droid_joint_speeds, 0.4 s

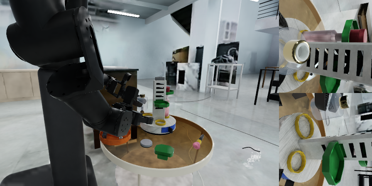R joints 5 -38 55 -82 -28 -25 -9, 326 -98 105, 77 54 -35, 55 -83 -8, 94. L joints 4 29 -34 -90 13 2 -14, 402 43 130, 61 -67 -42, -74 -67 0, 66. Camera -2 -698 377, 44 87 -21, 89 -45 1

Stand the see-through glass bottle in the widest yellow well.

[0.13, 0.00, -0.04, 0.25, 0.20, -0.45, -0.10, 0.00, -0.14, -0.16, -0.10, 0.14, -0.08, 0.05, 0.01, 0.46]
